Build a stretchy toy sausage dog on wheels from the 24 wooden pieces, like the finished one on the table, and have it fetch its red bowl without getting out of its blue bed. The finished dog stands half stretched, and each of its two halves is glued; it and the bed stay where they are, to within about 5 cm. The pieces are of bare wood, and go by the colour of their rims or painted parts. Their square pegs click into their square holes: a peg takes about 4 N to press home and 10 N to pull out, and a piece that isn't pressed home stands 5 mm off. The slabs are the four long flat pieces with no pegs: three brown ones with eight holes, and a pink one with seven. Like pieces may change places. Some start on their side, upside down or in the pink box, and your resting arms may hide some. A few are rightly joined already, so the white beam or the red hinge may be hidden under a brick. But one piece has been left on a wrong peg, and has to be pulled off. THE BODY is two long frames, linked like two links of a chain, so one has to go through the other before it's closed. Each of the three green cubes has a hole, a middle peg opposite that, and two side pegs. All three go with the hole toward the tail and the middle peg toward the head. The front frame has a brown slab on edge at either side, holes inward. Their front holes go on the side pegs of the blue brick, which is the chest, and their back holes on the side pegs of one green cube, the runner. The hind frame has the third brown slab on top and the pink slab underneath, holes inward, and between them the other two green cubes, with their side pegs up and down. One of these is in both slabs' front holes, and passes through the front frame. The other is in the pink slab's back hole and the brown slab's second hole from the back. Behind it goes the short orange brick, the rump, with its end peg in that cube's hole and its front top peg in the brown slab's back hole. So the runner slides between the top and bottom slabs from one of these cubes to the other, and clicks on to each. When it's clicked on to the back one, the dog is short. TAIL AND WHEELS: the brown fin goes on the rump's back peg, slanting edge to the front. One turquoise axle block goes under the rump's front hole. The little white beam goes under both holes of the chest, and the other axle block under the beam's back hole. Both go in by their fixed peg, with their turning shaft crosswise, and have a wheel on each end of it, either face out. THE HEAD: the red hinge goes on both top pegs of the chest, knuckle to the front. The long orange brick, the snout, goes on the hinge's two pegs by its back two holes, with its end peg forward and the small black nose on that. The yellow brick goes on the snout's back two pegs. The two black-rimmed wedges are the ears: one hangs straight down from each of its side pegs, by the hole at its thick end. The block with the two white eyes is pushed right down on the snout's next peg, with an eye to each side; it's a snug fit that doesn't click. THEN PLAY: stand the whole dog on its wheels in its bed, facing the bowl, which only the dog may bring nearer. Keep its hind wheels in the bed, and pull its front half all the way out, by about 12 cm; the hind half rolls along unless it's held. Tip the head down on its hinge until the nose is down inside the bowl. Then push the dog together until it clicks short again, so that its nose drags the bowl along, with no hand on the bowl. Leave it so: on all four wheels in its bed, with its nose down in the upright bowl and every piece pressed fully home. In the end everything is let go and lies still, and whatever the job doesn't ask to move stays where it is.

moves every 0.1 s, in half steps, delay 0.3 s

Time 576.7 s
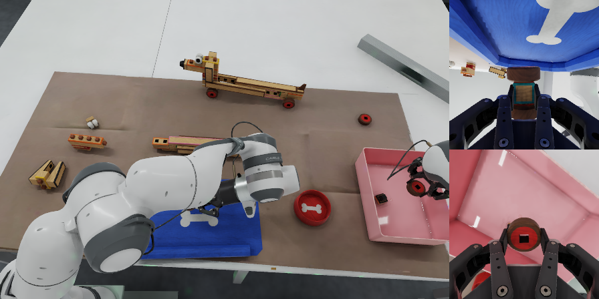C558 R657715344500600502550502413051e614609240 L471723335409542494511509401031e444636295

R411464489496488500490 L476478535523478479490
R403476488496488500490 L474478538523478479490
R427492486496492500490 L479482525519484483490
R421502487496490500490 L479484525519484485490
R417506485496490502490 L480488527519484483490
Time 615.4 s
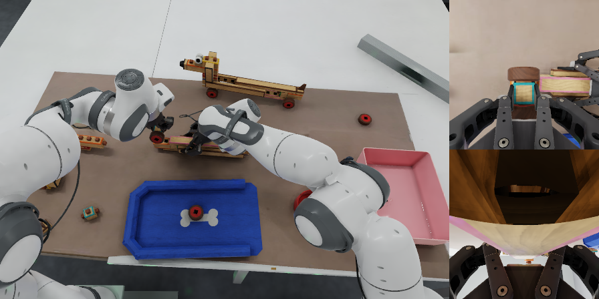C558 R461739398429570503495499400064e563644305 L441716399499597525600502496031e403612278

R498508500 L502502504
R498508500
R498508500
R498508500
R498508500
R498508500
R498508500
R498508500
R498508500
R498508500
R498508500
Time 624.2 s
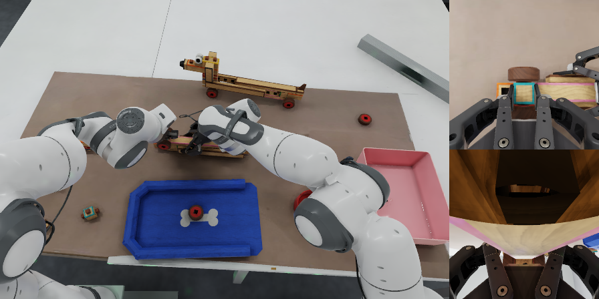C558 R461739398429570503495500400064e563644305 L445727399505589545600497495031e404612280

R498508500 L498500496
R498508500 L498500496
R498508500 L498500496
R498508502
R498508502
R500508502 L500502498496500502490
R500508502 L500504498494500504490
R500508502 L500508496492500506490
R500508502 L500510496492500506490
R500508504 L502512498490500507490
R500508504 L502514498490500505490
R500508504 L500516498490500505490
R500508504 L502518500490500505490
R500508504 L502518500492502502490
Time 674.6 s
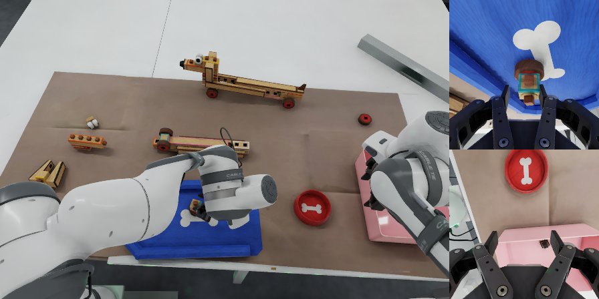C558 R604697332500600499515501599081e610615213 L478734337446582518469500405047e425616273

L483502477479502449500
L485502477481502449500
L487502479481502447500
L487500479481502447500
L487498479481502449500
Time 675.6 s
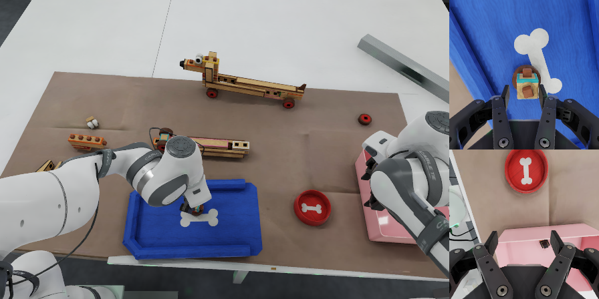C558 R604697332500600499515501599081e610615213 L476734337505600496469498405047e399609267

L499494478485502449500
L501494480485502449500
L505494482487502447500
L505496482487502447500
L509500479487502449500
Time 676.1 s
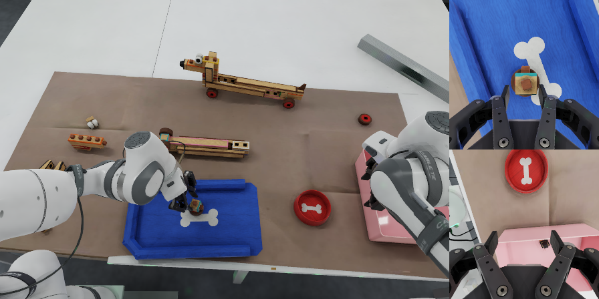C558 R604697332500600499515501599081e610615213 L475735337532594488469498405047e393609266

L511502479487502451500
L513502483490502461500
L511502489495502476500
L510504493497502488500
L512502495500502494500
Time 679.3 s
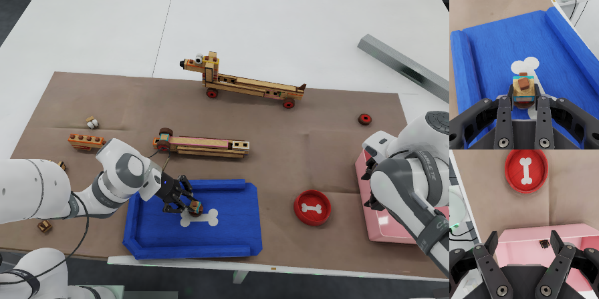C558 R604697332500600499515501599081e611615213 L476735334567570477468500405032e390610272

R420512503502504508490 L502440498500488504490
R414512503502506508500 L504442494500478506490
R414512503502506508500 L504450492503472510490
R410512505502506508500 L501458486503468512490
R408514505503506510500 L499464484505466512490
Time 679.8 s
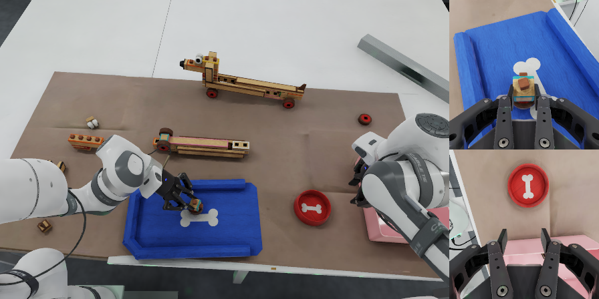C558 R594698332494600500516501599055e612615213 L477733336566572478469499405032e388610271

R412514507503506510500 L495468484505466512490
R410516507503506510500 L495470486505466512490
R406518509501506510500 L495470488503464512490
R410520509500506508500 L495470490503464512490
R407522511500506508500 L496470492503464512490
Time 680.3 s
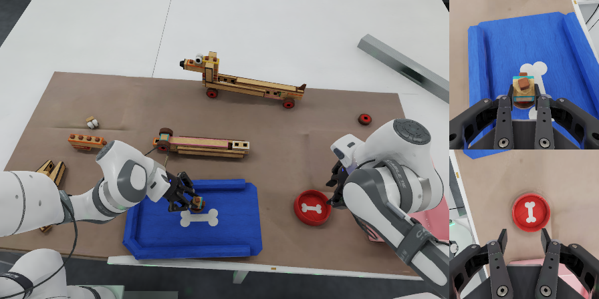C558 R577700332487599503518500598055e614615214 L478730336562578491487499401032e384610266

R405524514498506508500 L496470494503462512490
R407526515498506508500 L494470494503464512490
R405528518498506508500 L496470494503464512490
R403530518498506508500 L494472496503462512490
R405532518498506508500 L494472498503464512490
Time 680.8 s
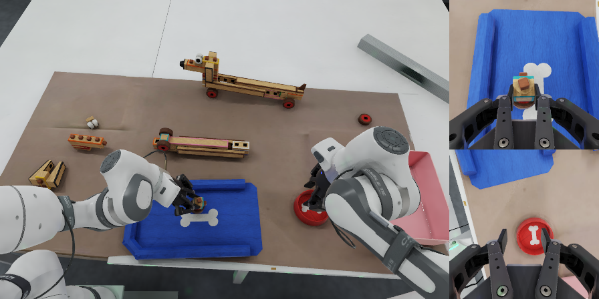C558 R561701331479598506520498598055e615615216 L479730335554584502508497400032e385610261

R413550517498506508500 L494474498503460514490
R421570517496506508500 L496474500503458516490
R443566515496506506500 L494476502503464512490
R465552514496504502500 L496478502503462514490
R481532513 L496478504499458514490
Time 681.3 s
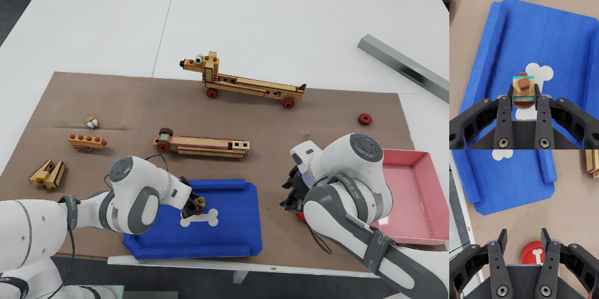C558 R546703332473596508522498598055e614613222 L480729334545589509526496404032e388609256

R487516513 L500478506497452518490
R487510511 L504476506495448518490
R489510511 L507476510493448518490
R489510511 L507478512493448518490
R489510511 L509480514491448519490
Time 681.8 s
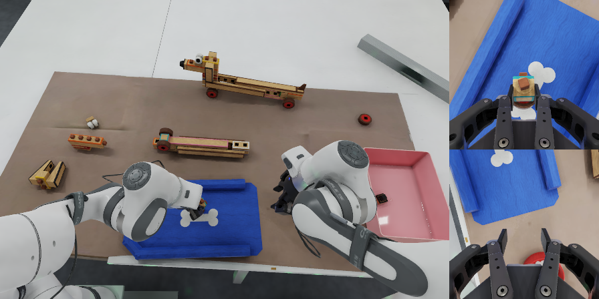C558 R540711332470595508523499597055e612611227 L481729333533593515548497412032e393609251

R490510509 L511484513491446519490
R490506509 L513486515489446519490
R492500506 L513488515489446517490
R496496504 L513490517487448517490
R500496502 L513490517487448515490
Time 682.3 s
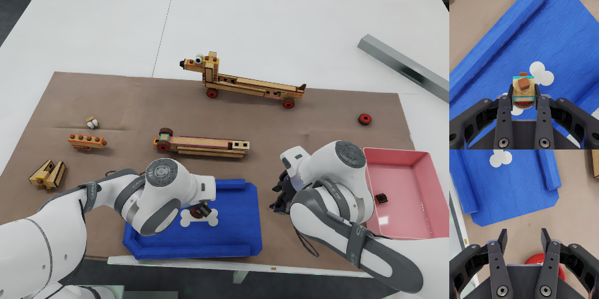C558 R540712333470595507524500597055e611610229 L482728332516598513575497434032e400609248

R502496498 L513490517487448515490
R504498496 L515490517487446513490
R504498496 L513490515487446513490
R504498496 L513490515487448513490
R504498496 L513490515487448511490
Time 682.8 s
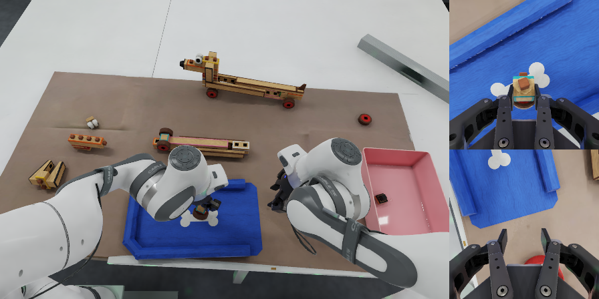C558 R539712334471595507524500597055e610610230 L484728332505600502592496460032e405609255

R504498496 L515490515484448509490
R504498496 L515492513484446507490
R504498496 L519492509482446505490
R504498496 L518490507482444503490
R504498496 L518490507482444501490
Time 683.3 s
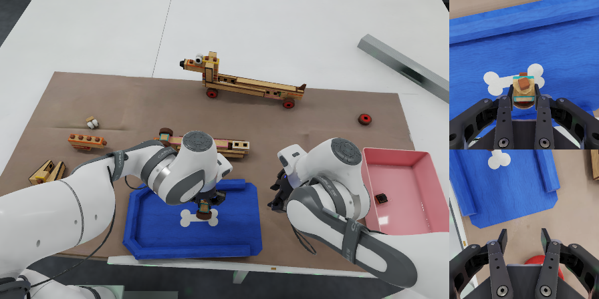C558 R539712334471595507524500597055e610610230 L486728332501599490599498490032e408610263

R504498496 L518488507482444499490
R504496498 L516488507482444499490
R502496498 L514488507482444497490
R502496498 L514488505482444497490
R502498498 L514490505482444495490
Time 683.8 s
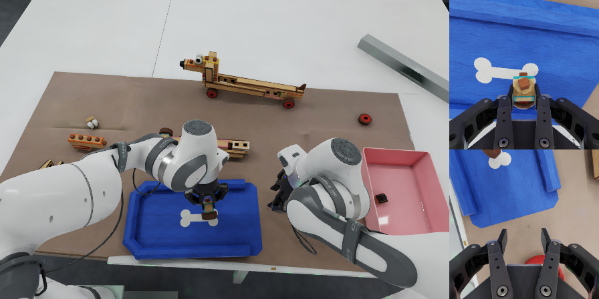C558 R539712334471595507524500597055e610610230 L489729332506597477598499521032e410611270

L512490505482444495490
L510492505482444493490
L508494504484444493490
R502502498 L504496504486444493490
L504498504488444493490
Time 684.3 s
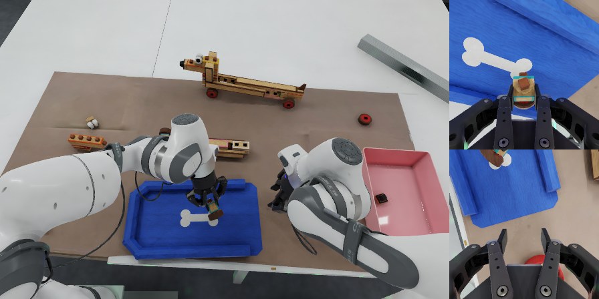C558 R539712334470595507524500597055e610610230 L492729332520592467587499550032e410611273

L502500502489444491490
L498500502489442491490
L494498500491442490490
L490494499491442490490
L488492499493444490490
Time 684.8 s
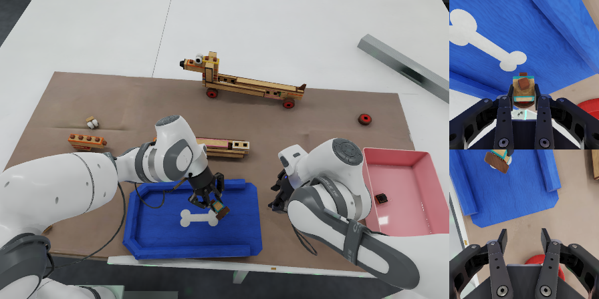C558 R539712334471595507524500597055e611610230 L496730332540584464567500574032e409611274

L486490497495444488490
L484496495497448490490
L484502493499454490490
L481510491502470496490
L481512491504482500490
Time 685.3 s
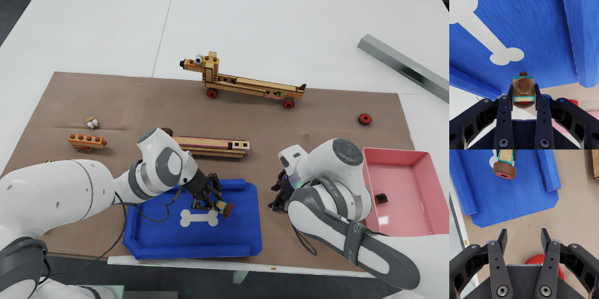C558 R539712333470595507524500597055e611610230 L498732334560576473539502592032e409611272

L484510495506490502490
L486508499506494502490
L488506499506496504490
L490508501504498504490
L492512500504498504490
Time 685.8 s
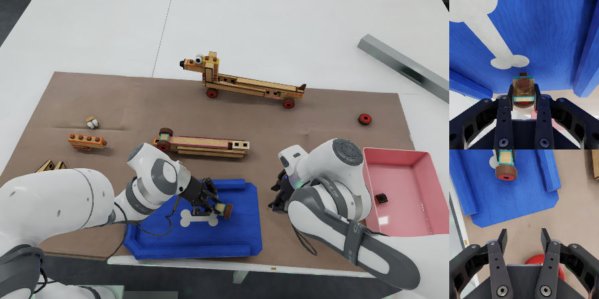C558 R539712333470595507524500597055e611610230 L498736333566572481525502597032e409611270

L494516500
L494514500504496504490
L494508500
L494506500504498504490
L492506500
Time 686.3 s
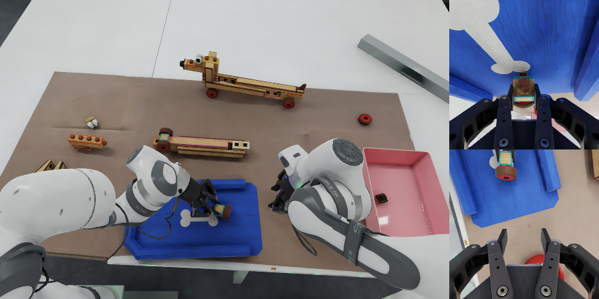C558 R539712333470595507524500597055e611610230 L497738333566573482525502597032e409611271

L492506500
L492506500
L492506500
L492506500
L492506500
L496504500502498502490
L500500500500500500490
L500500500500500500517
L500500500500500500517
L500500500500500500517
L500500500500500500513
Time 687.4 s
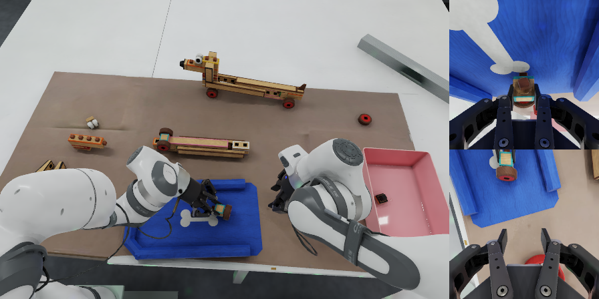C558 R539712334470595507524500597055e611610230 L497738333567572482524501597032e409611271

hold
L500494502
L500492502
L500492502
L502492502
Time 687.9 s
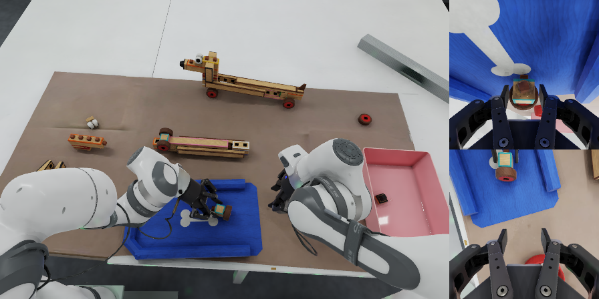C558 R539712334470595507524500597055e611610230 L497739332567572482525502597049e409611272

L500494502
L500494500
R470504500 L490478503
R442506497 L480460505
R422510495 L474448503
R406514495 L467432512500498506539
R396518502 L459426516499498514539
R388518508 L455422523499496520538
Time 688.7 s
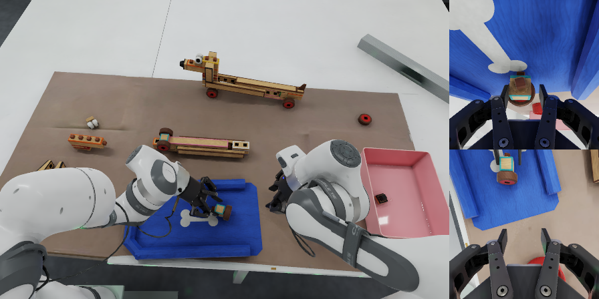C558 R537711333470595508524500597055e611610230 L497738334567572482524501597049e409611271

R411518513 L463440516497496516525
R409522513494502500500 L464452534499494518513
R405526512494502500500 L463466550497492522500
R392530508494502500500 L462470568498492526500
R410526507494500500500 L471478556497492520500
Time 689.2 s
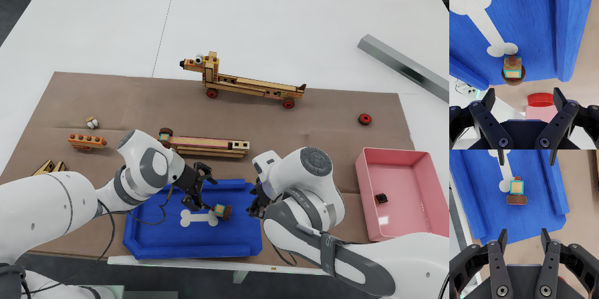C558 R521712330471595510524498597055e606608235 L493724339565575485523499597087e405609262

R424544510494500500500 L474486564497492520500
R439562516 L472496572497492520500
R443576515 L469502586495492524500
R453564513494500500500 L470502600495492524500
R461546510494500500500 L470504606495492524500
